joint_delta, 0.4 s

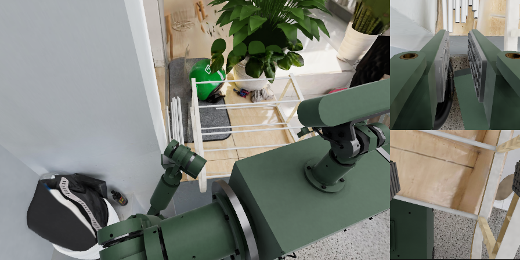R joints 124 -85 72 133 17 -145 -150, 325 -429 236, 31 1 -95, 2 -100 0, 85. L joints -102 -101 151 -133 13 135 -40, 362 223 209, 32 -7 -95, -21 -98 1, 16. Camera -94 297 1046, 59 -21 -78, -33 -94 0

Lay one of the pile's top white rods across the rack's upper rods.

L514491517535534453509502
